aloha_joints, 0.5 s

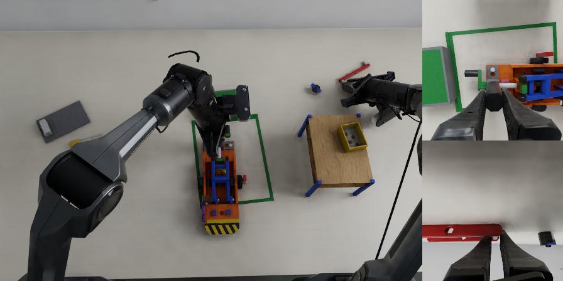R joints -23 136 -88 69 38 72, 530 -389 17, 62 36 -69, -51 86 0, 12. L joints -36 128 -104 -16 65 58, 354 -24 100, 0 -26 -97, -100 -2 0, 22. Camera 3 3 850, 41 -1 -91, -2 -100 0
[-0.624, 2.236, -1.807, -0.280, 1.133, 1.017, 0.22, -0.405, 2.380, -1.531, 1.213, 0.665, 1.252, 0.12]

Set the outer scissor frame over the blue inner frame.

[-0.624, 2.236, -1.807, -0.280, 1.133, 1.017, 0.00, -0.399, 2.385, -1.543, 1.210, 0.658, 1.268, 0.00]
